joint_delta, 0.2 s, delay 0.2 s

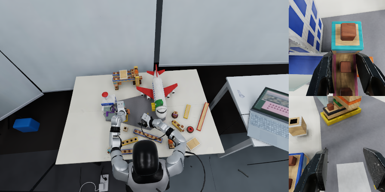R joints -59 -34 52 19 47 21 19, 371 21 54, 44 75 -50, 86 -51 0, 52. L joints -69 27 -8 32 -51 66 31, 458 147 100, 71 0 -70, 2 -100 1, 31. Camera -83 6 1153, 52 -3 -85, -9 -100 -2

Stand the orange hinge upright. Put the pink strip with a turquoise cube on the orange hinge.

R500500500500500500500501 L505500493502504493490487
